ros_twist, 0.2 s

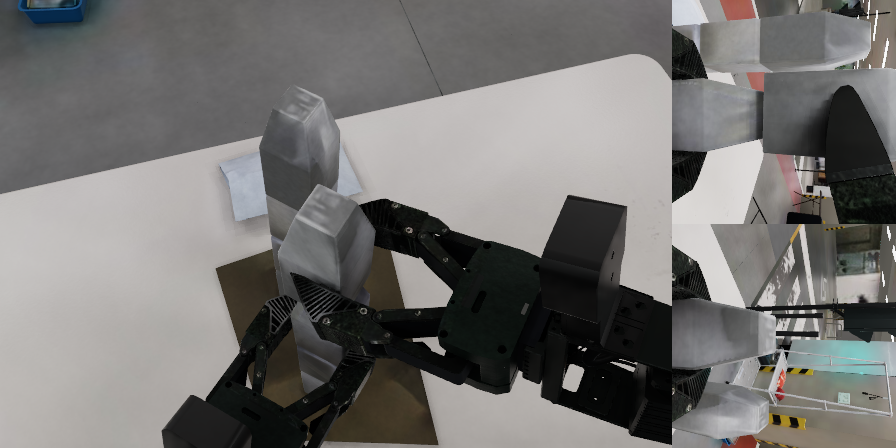R 446 -1 326, 68 69 -24, 71 -70 1, 49. L 446 -19 202, 70 -69 -18, -71 -71 0, 48. Camera 232 42 745, 48 -14 -87, -27 -96 0

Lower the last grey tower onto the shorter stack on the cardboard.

right_twist: {linear: {x: 0.002, y: -0.001, z: -0.056}, angular: {x: 0.00, y: 0.01, z: 0.00}}
right_gripper: {position: 0.038}
left_twist: {linear: {x: 0.000, y: 0.000, z: 0.000}, angular: {x: 0.00, y: 0.00, z: 0.00}}
left_gripper: {position: 0.038}
